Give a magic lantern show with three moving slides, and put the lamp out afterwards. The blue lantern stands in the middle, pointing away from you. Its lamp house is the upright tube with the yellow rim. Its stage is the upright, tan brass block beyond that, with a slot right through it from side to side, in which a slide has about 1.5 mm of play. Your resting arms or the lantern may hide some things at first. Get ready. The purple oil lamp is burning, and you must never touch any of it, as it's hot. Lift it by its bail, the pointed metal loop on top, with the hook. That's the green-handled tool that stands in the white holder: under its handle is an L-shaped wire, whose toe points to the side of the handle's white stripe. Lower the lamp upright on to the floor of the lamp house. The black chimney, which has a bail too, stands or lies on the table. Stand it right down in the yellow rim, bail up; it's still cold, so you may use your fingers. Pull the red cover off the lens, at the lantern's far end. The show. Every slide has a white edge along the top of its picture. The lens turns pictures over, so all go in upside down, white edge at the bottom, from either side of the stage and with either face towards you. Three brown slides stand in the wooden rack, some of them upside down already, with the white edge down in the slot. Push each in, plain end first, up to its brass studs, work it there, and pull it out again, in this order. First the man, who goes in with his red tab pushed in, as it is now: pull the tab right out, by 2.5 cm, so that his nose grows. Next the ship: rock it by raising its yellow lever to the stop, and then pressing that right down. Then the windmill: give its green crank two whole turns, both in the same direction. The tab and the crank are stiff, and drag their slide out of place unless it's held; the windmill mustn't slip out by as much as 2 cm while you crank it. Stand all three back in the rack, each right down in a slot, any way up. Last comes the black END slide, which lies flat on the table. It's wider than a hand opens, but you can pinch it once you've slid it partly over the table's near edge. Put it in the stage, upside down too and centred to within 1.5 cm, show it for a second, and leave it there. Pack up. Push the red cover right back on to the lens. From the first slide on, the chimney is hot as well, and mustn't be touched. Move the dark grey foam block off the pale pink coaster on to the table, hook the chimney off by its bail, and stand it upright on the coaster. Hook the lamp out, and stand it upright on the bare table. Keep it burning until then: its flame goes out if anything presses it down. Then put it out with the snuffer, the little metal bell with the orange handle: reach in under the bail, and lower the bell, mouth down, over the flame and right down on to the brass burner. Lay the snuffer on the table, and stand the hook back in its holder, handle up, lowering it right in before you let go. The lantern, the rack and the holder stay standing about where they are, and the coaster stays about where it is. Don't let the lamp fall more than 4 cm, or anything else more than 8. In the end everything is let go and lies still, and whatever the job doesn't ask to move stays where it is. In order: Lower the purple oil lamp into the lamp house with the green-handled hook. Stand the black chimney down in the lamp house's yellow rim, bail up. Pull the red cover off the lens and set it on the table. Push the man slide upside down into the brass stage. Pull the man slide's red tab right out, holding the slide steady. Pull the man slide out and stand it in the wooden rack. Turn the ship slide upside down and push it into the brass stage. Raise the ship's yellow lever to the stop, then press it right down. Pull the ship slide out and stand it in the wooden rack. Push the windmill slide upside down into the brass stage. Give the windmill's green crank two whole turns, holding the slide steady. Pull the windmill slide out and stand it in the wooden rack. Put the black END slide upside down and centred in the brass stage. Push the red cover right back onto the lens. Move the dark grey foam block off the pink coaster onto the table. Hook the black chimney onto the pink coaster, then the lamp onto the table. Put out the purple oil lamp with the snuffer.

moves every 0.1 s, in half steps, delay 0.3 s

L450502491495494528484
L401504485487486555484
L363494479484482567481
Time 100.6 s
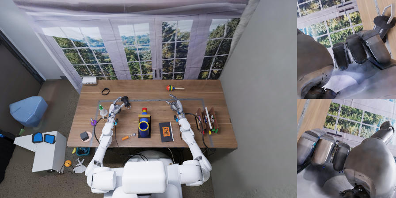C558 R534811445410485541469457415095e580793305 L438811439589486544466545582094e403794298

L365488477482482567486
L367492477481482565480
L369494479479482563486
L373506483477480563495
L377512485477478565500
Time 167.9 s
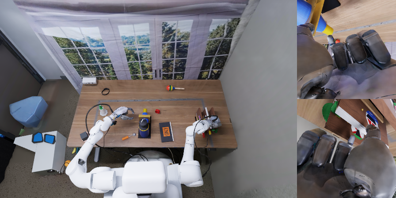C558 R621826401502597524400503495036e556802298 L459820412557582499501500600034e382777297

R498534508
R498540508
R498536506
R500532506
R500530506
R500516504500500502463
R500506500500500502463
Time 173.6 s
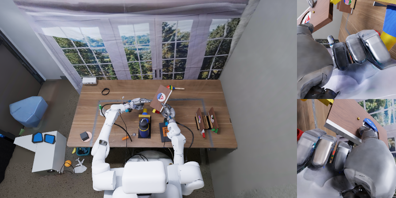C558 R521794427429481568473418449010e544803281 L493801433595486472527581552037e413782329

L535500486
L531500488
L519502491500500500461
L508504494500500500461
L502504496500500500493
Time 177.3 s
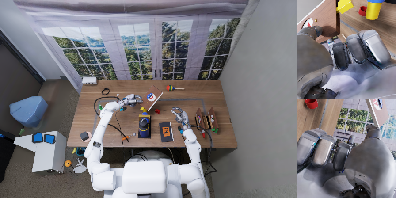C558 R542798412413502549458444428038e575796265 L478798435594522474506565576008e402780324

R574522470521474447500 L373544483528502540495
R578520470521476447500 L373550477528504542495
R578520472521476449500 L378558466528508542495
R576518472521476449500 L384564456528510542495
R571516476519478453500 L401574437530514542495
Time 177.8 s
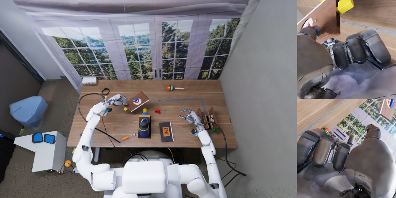C558 R557801405411532532460478411038e592785263 L450804434582555483490542590008e389774317

R565514477518480457500 L416582421532518542495
R553510481516484465500 L454584413526520535495
R547506486512488471500 L487578413521520527495
R526502495507494484500 L521550443509514515495
R512498503 L537528474500504504495
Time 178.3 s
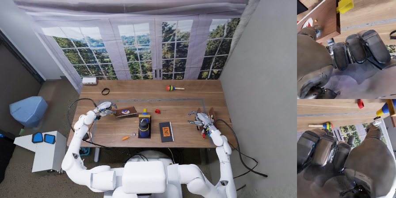C558 R574805397428565523481512403038e603777266 L423821421551586499493506600008e377769303

L528506495
L512504495
L500504498
L498504498
L498504498
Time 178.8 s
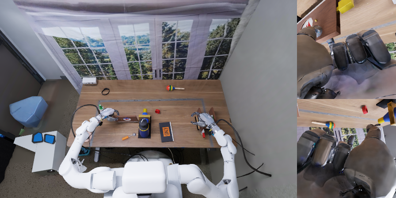C558 R579805396434571523486518403038e605775268 L427829412543590501500498600008e375769296

L498504498
hold
hold
hold
hold
L504500500
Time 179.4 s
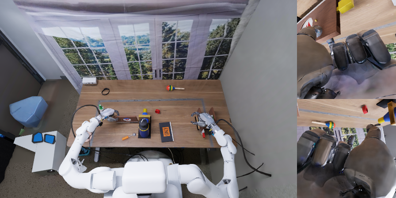C558 R579805396434571523486518403038e605775268 L427829412543590501500499600008e375769296

L510502501
L512502501
L514502501
L516504499
L516504499
L516502497
L516502497
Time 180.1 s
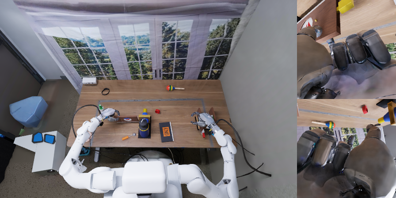C558 R579805396434571523486518403038e605775268 L429830412543590501500499600008e376770296

L514502497
L508502498
L506502498
L504502498
L504502498
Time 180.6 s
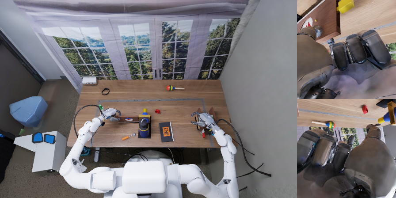C558 R579805396434571523486518403038e605775268 L431830412543590501500499600008e376770296

L504502498
L504502498
L502502498
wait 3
L504506498
L506510498
L514502499500500504495
L520492499500498508495
L530484498499500510495
L534482498501500510495
L546482498502500508495
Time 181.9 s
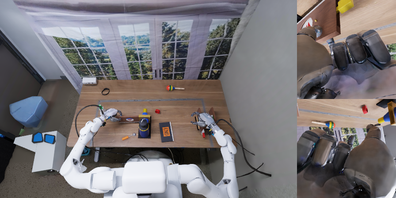C558 R579805396434571523486518403038e605775268 L434830412541591501499499600008e376771296

L554484497500500508495
L566490497
L576492498
L578496496
L578496498
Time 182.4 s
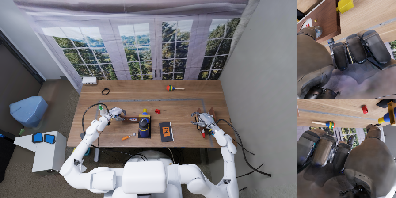C558 R579805396434571523486518403038e605775268 L443828412533594501498499600008e377772296

L568496498
L556498497
L544498496
L540498498
L524498499
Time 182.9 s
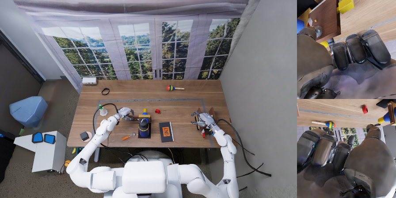C558 R579805396434571523486518403038e605775268 L460827412533594501499499600008e382778299

L510498499
hold
hold
L500498500502500500527
L500500500502500500527
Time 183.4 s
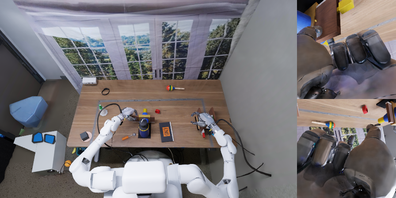C558 R579805396434571523486518403038e605775268 L466827411533594501499499600008e385780300

L498500500500500500516
L496502502
L496502502
hold
hold
L476500503500502494500
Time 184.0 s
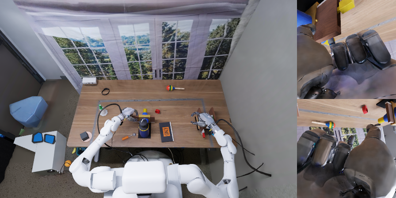C558 R579805396434571523486518403038e605775268 L467827411534594501499499600029e385780300

L452502501499506488500
L434512505499504484500
L436518507499502482500
L452530503497500478500
L466538502497500476500
L476542501497500474500
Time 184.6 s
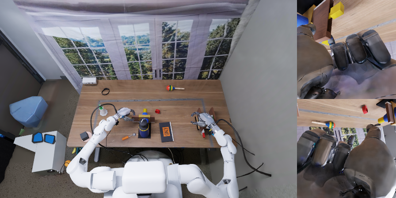C558 R579805396434571523486518403038e605775268 L459827411543590500504499600029e382778299

L482544501497498472500
L488526503499498484470
L496512502498498496470
L502498502500500500494
L504498500500500500495
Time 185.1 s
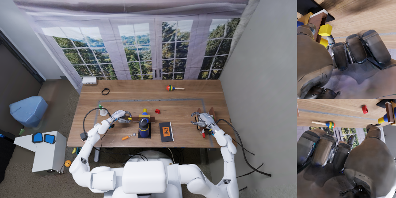C558 R579805396434571523486518403038e605775268 L452835411562579498504499600019e385781300

L502498500500500500495
hold
hold
hold
hold
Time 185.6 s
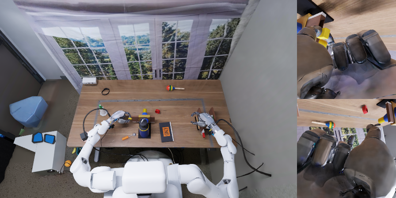C558 R579805396434571523486518403038e605775268 L452836411562578498503500600009e386781300

L502484500500500506495
L502470500501500514495
L506460500503502518495
L508458500503502518495
L510458501501500516495
L512458501501500516495
L510470501503502510495
L506484500
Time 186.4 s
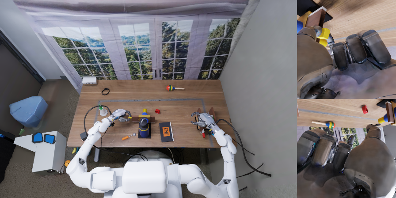C558 R579805396434571523486518403038e605775268 L452831411552585498503500600009e382778298

L504490502
L504490502
L504490502
L504490502
L504492502
L504492502
L502504504501500488495
L498520504501500478495
L496532504499500476495
L496542502497498480495
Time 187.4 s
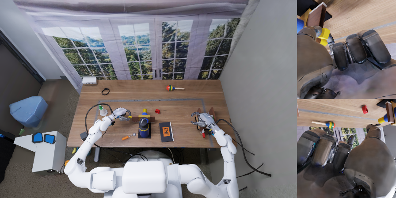C558 R579805396434571523486518403038e605775268 L453827411546589498503500600009e381776298

L498546500497498482495
L500550498497500482495
L502552498495500482495
L506552498495498482495
L510552499497498482495
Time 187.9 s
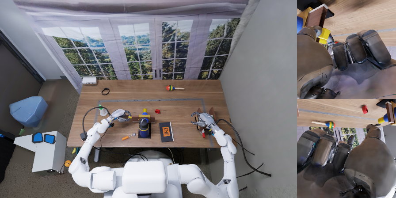C558 R579805396434571523486518403038e605775268 L452832412562578499504498600009e385780300

L512552497497500484495
L514550497495500484495
L516548497495502484495
L514534497497502490495
L510520499
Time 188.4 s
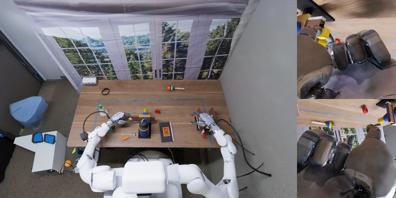C558 R579805396434571523486518403038e605775268 L453841412575567500503498600009e395785308

L508512496
L508510496
L508510496
L508510496
L508510496
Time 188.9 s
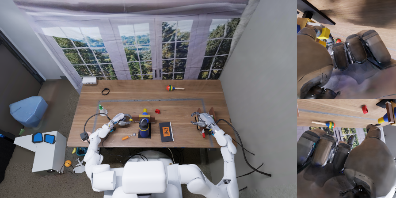C558 R579805396434571523486518403038e605775268 L454845412579561499503498600009e403786317

L508510496
L506514494
L506518492
L506516494
L506516494
L506516494
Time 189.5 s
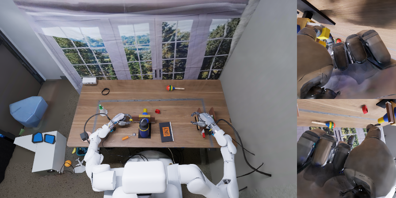C558 R579805396434571523486518403038e605775268 L454845412579561499503498600009e403785318

L506514494e498504492
L506514494e497504490
L506514492
L504514492
L504514492
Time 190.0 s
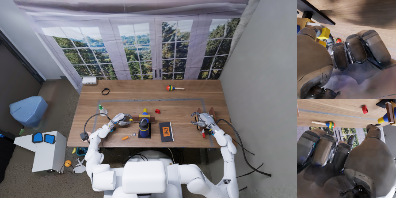C558 R579805396434571523486518403038e605775268 L454846413579561499503498600008e404785319

L504514492
L504518492497500510495
L506520492497500516495
L500500500500500500495
L500500500500500500495
L500504502
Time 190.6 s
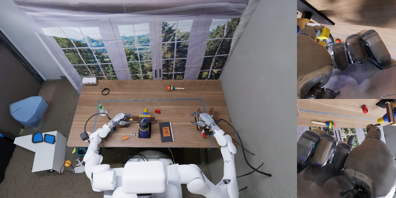C558 R579805396434571523486518403038e605775268 L454846413577564499503497600008e402786317

L498502498
L498504498
L498504498
L498504498
L498504498500500500527
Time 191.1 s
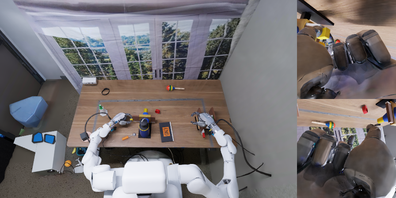C558 R579805396434571523486518403038e605775268 L455845413576565500503497600008e400786314

L498502498500500500527
L498502500500500500516
hold
hold
hold
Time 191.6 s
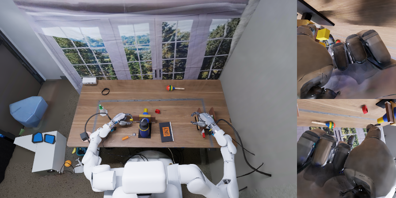C558 R579805396434571523486518403038e605775268 L455846413576565499503497600028e400786314

hold
L502482500499500514500
L504476498499500516500
L507454490501502524500
L507452488498504534500
L509434490502504538500
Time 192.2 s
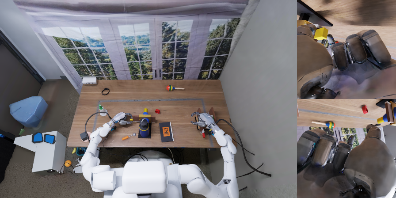C558 R579805396434571523486518403038e605775268 L455844414573568500503498600029e397785311

L510434493502504540500
L512438493502504540500
L524462495504504542500
L536482498504502544500
L548496495502502542500
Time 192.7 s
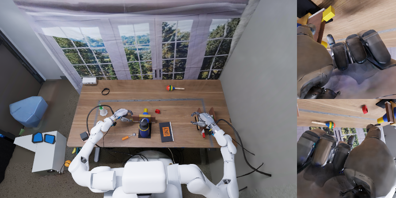C558 R579805396434571523486518403038e605775268 L456832413548588497505500600029e384779301

L554498495504502542500
L546490494503502526500
L542480494501504510500
L516488501500502504470
L508494500500500500470
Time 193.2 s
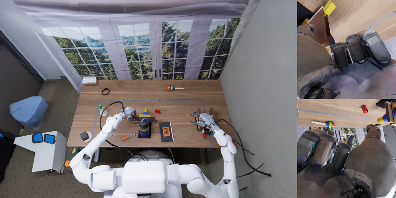C558 R579805396434571523486518403038e605775268 L463830412510599499505500600029e385778307

L500500498500500500494
L502502498500500500494
L502502498500500500494
hold
hold
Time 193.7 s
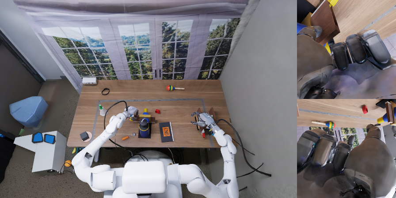C558 R579805396434571523486518403038e604775267 L467828412507600500506499600009e387778309

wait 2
R455496514507516486500 L478500499
R412492529515534473500 L456498502
R371462515513532477500 L430500504
R357442509507526484500 L411500509
R355430506499520490500 L401500513
R356428504490518495500 L405500511
R369444519482514495500 L407498511
R374462531478510497500 L409498511
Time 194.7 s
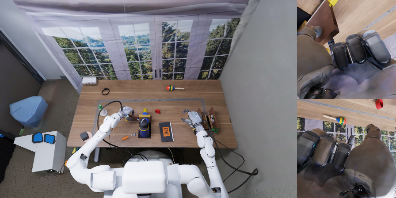C558 R559801402459581542464528411038e594783260 L455828412508600500507500600009e381773305

R419476524488502499500 L409494511
R451484509 L407492511
R490500499 L423444524502506506495
L440398533504514508495
L461360550508518506495
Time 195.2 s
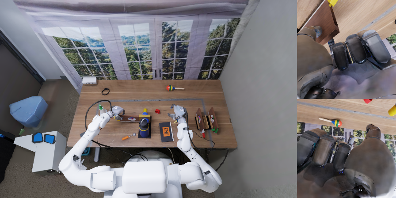C558 R536792406467588535455518413038e591790285 L437828413508600500507500600008e375766301

L471356553510520505495
L511366553510522499495
L544376548510522495495
L586410539510522493495
L609440530513518491495
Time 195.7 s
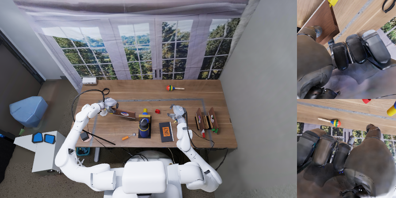C558 R534792406467588535455518412038e591790285 L426805419504600500522499598008e373757309

L627474515510514493495
L630492509510512495495
L634504503510510497495
L632512499508508498495
L634518495508508502495
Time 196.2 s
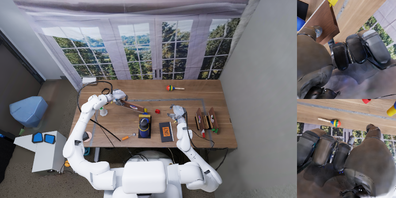C558 R534792406467588535455518412038e591790285 L449790426510599507537490593008e381759322

L632520495510506505495
L625518493508506504495
L615518492508506506495
L596516495508504506495
L584512494506504506495
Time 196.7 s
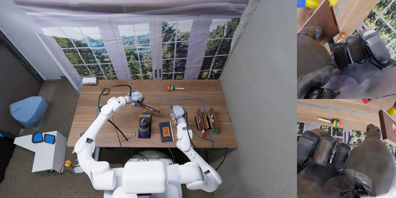C558 R534792406467588535455518412038e591790285 L481796426508599514542484589008e393767329

L546506496
L516498501
L496496508
L496494508
L498496506
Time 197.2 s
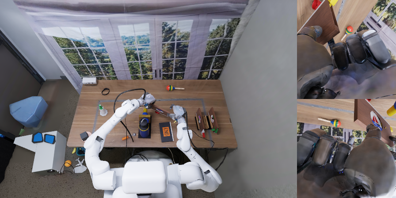C558 R534792406467588535455518412038e591790285 L500800424504598518546482587008e404771335

L498496504
L498496504
L498498502
hold
hold
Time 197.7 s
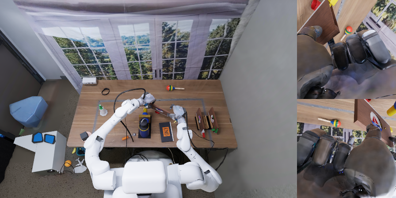C558 R534792406467588535455518412038e591790285 L500799425503598518545482587008e404771335

hold
R496518508
R489538513500498502500
R485552513498498504500
R489552511496498504500
R487546509
R489536509
R492522506500500500461
R498506504500500500461
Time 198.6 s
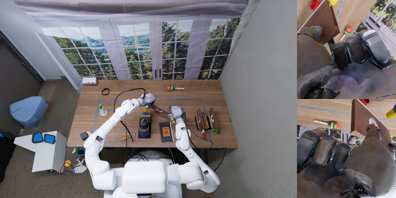C558 R532800410465587534456517412038e588792284 L500799425503598519545482587008e404771335

R500502500500500500493
R498502500500500502494
R498502500500500502494
hold
hold
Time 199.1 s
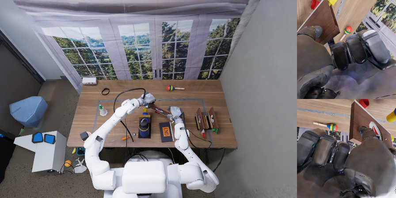C558 R531804411465587534456516412010e587793284 L500799425503598519545482587008e404771335

hold
hold
L500500500500500500535
L500500500500500500535
L500500500500500500523
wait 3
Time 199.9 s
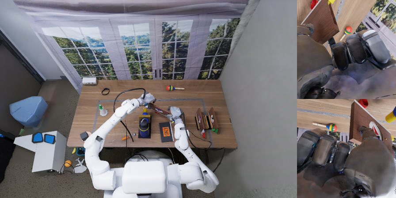C558 R530804411464587533456516411010e587793284 L500799425503598519545482587034e404771335

hold
L500476496
L498450492
L499432490
L496430492
L498458496
L500482502
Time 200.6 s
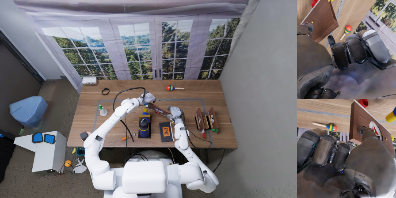C558 R531804411464587534456516412010e587793284 L500794424503598518545483588037e404770335

hold
hold
R555502491504524494494 L457488472495494482500
R607506480507548490494 L417474446488490463500
R620502474504552492494 L386516450478482459500
R611496478504548496494 L384560464472478458500
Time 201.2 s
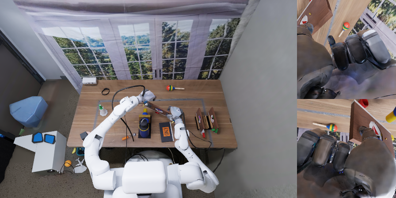C558 R533804411466587536453517413010e586793283 L499786422506598518545481587037e402769334

R617480486506546498494 L395598476468476464500
R619478490504542502494e458520498 L405614485470476468500
R622474494502540504494e452522503 L418622492474476471500
R635478493500544506494 L424628496475476475500
R637486491498542508494 L440614497481480481500
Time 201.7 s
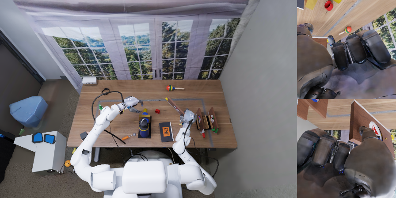C558 R562802407489586550423524441010e583795280 L478791413537593504526485595037e386775313

R633492491498540508494e466514528 L454596498485484483500
R629516479491538510494e453518518 L478552497493492490500
R626540471487534513494 L492522498
R612564462485530513494
R597580455483526513494e466510500
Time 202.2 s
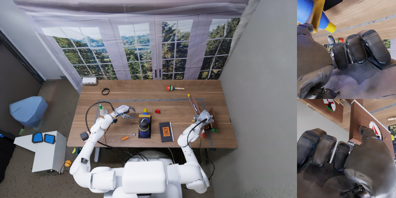C558 R597799404503587549405518474010e574799284 L461819412557582497506499600037e386781299

R568596456481518511494e450514491
R556596459483514509494
R533576474492508506494
R515562487e463506488
R502534494e468506494
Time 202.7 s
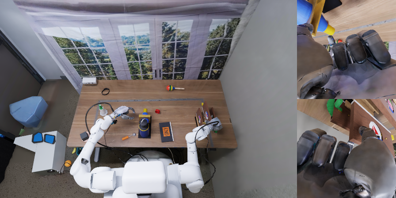C558 R619818394502593536400505493010e566801285 L460820412557582497506500600037e386782299

R502512494
R506498498
hold
hold
hold
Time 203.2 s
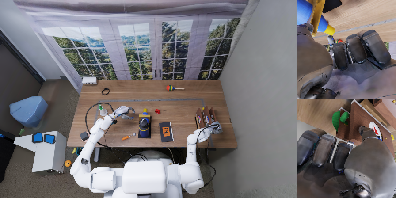C558 R622828392501594534400503496010e561802283 L461820412557582497506500600037e386782299

R502504498
R500512498
R500514498
R498516498
R500514498e478502501
R500514498e478502501
R500514498
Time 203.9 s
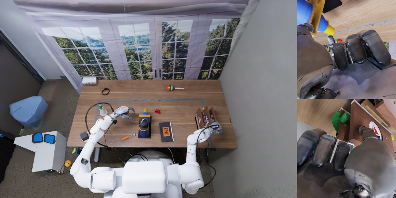C558 R622829392502594534400503496010e560802283 L461820412557582497506500600037e386782299

R502512502
R500510502
R500512500
R500512500
R500512498
